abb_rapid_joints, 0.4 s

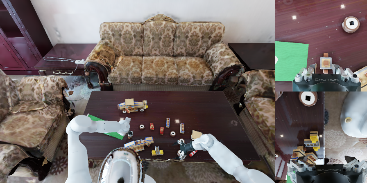R joints 27 8 -85 93 -138 -13 60, 357 -287 150, 1 71 -71, -100 1 0, 100. L joints -37 -71 104 -83 -146 21 -34, 551 75 41, 26 -7 -96, -27 -96 -1, 42. Camera -81 -59 1262, 70 4 -71, 3 -100 -3
T_ROB_R: MoveAbsJ [27.4,7.7,-85.3,93.3,-137.6,-13.3,59.5], vmax, fine, tool0;
T_ROB_R: g_MoveTo 99.7;
T_ROB_L: MoveAbsJ [-37.1,-70.5,104.0,-83.4,-145.8,21.1,-34.2], vmax, fine, tool0;
T_ROB_L: g_MoveTo 42.3;

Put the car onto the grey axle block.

T_ROB_R: g_MoveTo 101.0;
T_ROB_L: MoveAbsJ [-43.5,-70.3,108.1,-88.3,-123.0,31.0,-18.9], vmax, fine, tool0;
T_ROB_L: g_MoveTo 49.8;
